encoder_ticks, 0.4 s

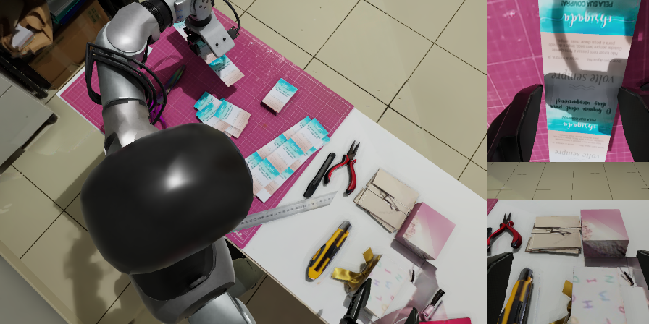R joints -8 -21 -57 -34 7 53 80, 242 -268 168, 86 42 -28, 42 -91 -7, 82. L joints -70 88 -78 40 -15 -16 -70, 243 386 61, 1 -1 -100, -99 -14 -1, 49. Camera 80 -55 748, 13 21 -97, 85 -52 0
1955,1814,1401,1657,2125,2649,2953,82,1254,3052,1162,2501,1881,1871,1248,49

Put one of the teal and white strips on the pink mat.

1955,1814,1401,1657,2125,2649,2953,82,1293,2993,1157,2658,1858,1823,1252,43
